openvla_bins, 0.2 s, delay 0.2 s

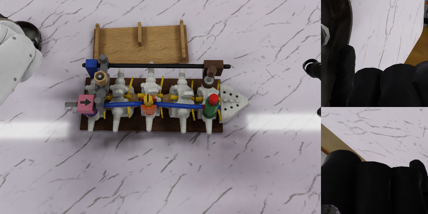R 308 -31 557, 2 35 94, 0 94 -35, 57, tips -35 -101 212, -22 -176 209, -24 -125 103, -9 -127 94, 10 -120 89. L -433 -149 775, -46 49 74, -40 -86 32, 26, tips -4 142 196, 0 168 188, -15 136 94, 0 135 82, 16 127 79. Camera 700, -2 -35 -93

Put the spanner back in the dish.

128 128 128 128 128 128 163 128 128 128 128 128 128 128 128 128 128 128 128 128 128 128 128 125 120 128 128 128 84 127 127 128 128 128 128 128 128 128 128 128 128 128 128 128
